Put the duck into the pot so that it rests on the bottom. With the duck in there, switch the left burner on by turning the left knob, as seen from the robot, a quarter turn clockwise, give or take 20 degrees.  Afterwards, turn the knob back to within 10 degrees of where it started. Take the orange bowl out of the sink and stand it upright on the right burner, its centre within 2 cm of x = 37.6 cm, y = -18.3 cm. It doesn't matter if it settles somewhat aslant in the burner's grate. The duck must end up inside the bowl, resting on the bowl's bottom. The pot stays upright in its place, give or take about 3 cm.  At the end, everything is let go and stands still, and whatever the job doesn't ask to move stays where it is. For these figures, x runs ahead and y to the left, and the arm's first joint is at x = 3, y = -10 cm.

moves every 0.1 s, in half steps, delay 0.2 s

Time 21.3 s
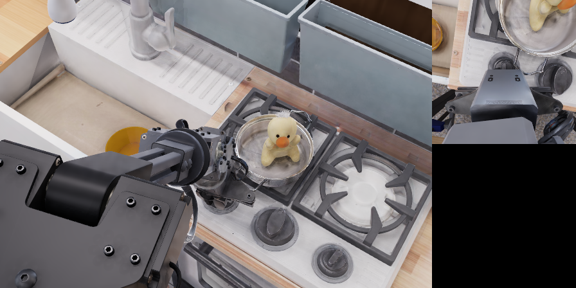C555 R499645333511596524408501539007

R500494498500500500515
R500494498500498500512
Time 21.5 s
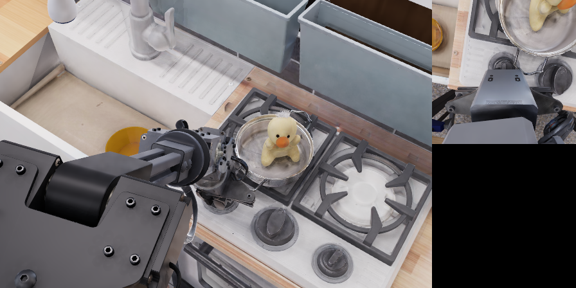C555 R499645333511596524408501539015

R500494502
hold
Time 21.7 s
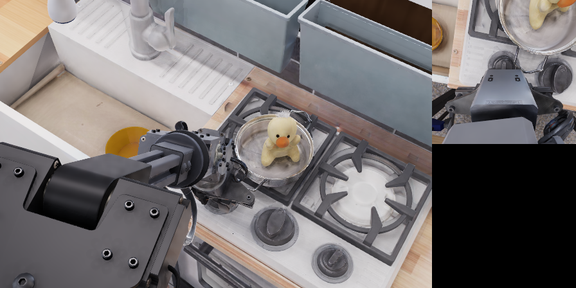C555 R499644332511596525407501538021

hold
R498480496
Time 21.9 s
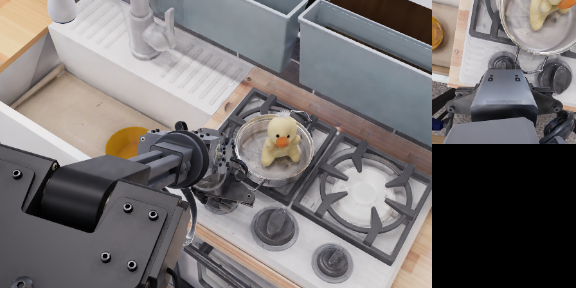C555 R499644332511596525407501537021

R495462492
R484450503502502500505
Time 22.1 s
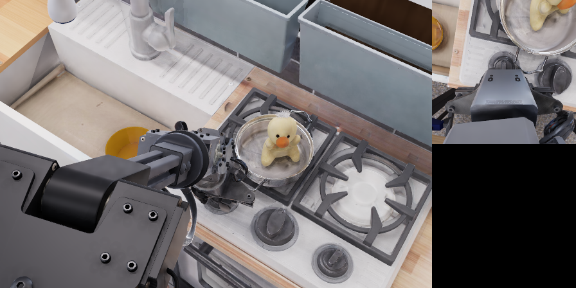C555 R499642331511597523407501538021

R473448514502500500505
R447472544502498498505
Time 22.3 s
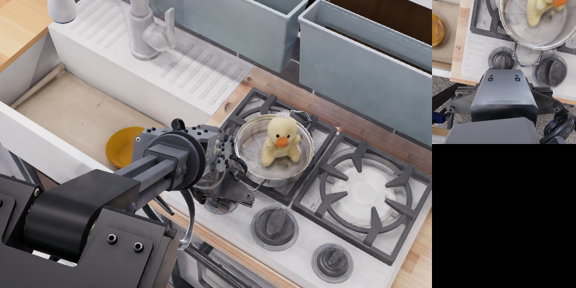C555 R496638330510597522407501538025

R429494572
R409510587489486489500
